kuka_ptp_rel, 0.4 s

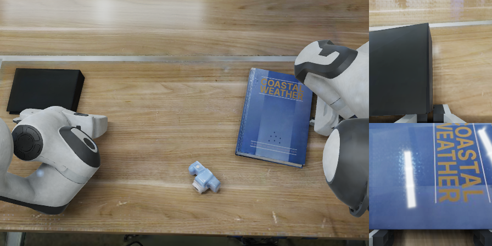R joints -8 42 -3 -107 34 144 -71, 617 -336 20, 6 29 -96, 98 -21 0, 78. L joints 38 53 -39 -130 -26 214 99, 583 277 16, 59 -6 -80, -10 -99 0, 5. Camera 80 -9 1040, 43 0 -90, 1 -100 0

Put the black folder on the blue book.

R: PTP_REL {A1 0.19, A2 0.19, A3 0.03, A4 0.27, A5 -0.37, A6 -0.22, A7 0.11}
L: PTP_REL {A1 -2.04, A2 -1.13, A3 2.59, A4 -0.35, A5 3.01, A6 -0.32, A7 -4.50}
L: GRIP(0.0)
